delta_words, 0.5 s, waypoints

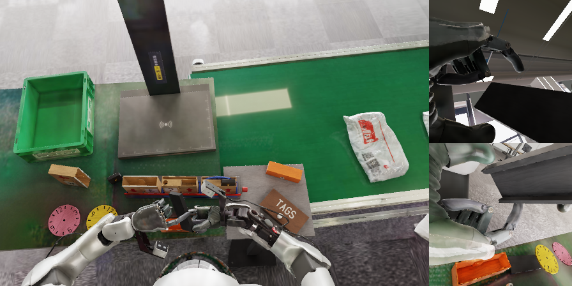R -89 1046 207, -63 -42 -66, -77 45 45, 53, tips 22 105 123, 23 168 124, 2 108 56, -15 114 66, -36 110 60. L -135 1001 236, 63 42 66, -73 61 31, 76, tips 23 -97 132, 23 -187 125, 2 -109 60, -15 -115 69, -37 -114 64. Camera 1300, -1 90 43, 100 1 0

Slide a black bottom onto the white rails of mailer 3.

R right 0 close 45t500499500i500500500 L right 9 down 5 away 11 tipaway 0 close 2
